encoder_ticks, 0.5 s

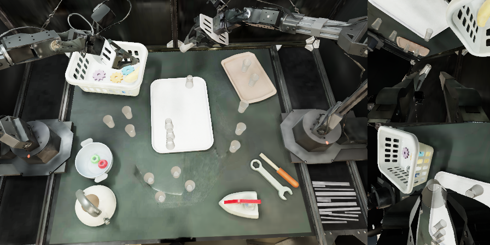R joints -42 2 19 42 29 13, 284 -53 199, 20 73 -66, 15 -69 -71, 32. L joints 33 -24 36 -14 30 -1, 191 131 247, 30 -72 -63, 77 57 -29, 46. Camera -295 -3 842, 41 -2 -91, -5 -100 0
1571,2074,2259,2529,2383,2198,32,2420,1778,2453,1892,2387,2039,46

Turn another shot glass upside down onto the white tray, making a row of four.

1585,2015,2330,2894,2352,1945,27,2632,1817,2488,1283,2471,2784,46
